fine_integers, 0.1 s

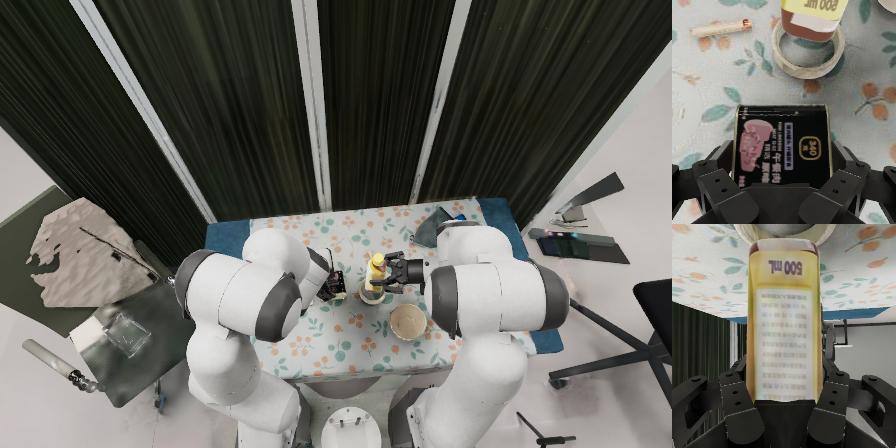R 379 -63 150, 9 94 -34, -100 10 1, 54. L 381 80 55, 9 -44 -90, -98 -18 0, 83. Camera -116 24 1233, 53 3 -85, 3 -100 -2
37853,-6327,15038,-13714,15187,9720,5361,38109,8004,5483,21583,-17934,5102,8325

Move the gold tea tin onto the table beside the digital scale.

37865,-6323,15013,-13721,15179,9734,1392,38856,8201,5482,21598,-17928,5232,4346
